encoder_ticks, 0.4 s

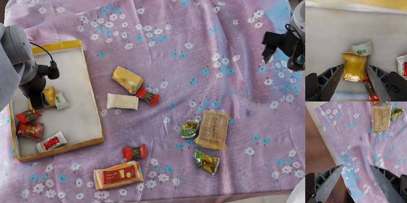R joints 54 -63 -121 -105 6 -32 4, 294 -444 157, 0 0 -100, 71 71 0, 66. L joints 11 -81 28 -35 -27 16 -64, 536 130 31, -1 0 -100, -99 10 1, 52. Camera 100 2 825, 34 -17 -93, -44 -90 0
2665,1330,675,857,2119,1686,2098,66,2169,1132,2366,1651,1738,2230,1321,52

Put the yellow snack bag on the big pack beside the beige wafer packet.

2665,1330,675,857,2119,1686,2098,65,2169,1132,2366,1651,1738,2230,1321,45
